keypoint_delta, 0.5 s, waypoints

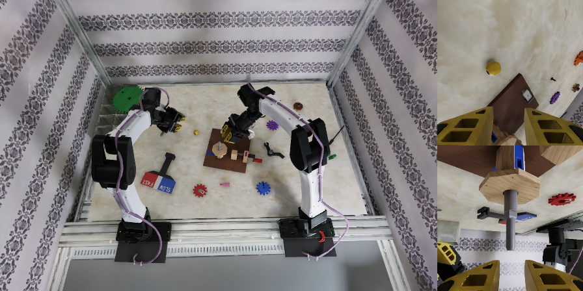R 21 813 505, -67 69 -27, 37 0 -93, 18. L -166 839 597, 51 77 38, 50 -63 59, 23. Camera 957, -1 87 50, 100 1 0

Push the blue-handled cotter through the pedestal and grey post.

R500498500501500497498500506 L498501507495508498481511497
